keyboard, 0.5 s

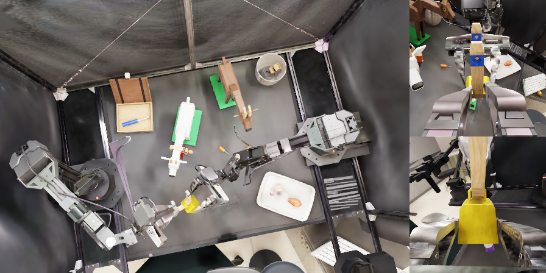R -33 1110 -58, -73 24 -64, -57 31 76, 50. L -91 1042 -75, 77 50 39, 58 -29 -76, 13. Camera 1346, 1 99 15, 100 -1 0

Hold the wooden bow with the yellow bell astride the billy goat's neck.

R> x10 L> f9 s3 i10 q5 l13 x13
